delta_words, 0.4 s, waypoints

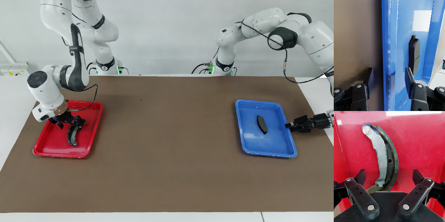R -457 828 494, -1 100 0, -100 -1 8, 88. L 653 833 516, -79 61 9, -61 -79 4, 46. Camera 861, 2 80 59, 100 -2 0

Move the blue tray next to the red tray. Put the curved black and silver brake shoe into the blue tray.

R right 2 down 19 near 4 tipright 1 L left 26 down 4 away 7 tipnear 1 tipright 1 close 1
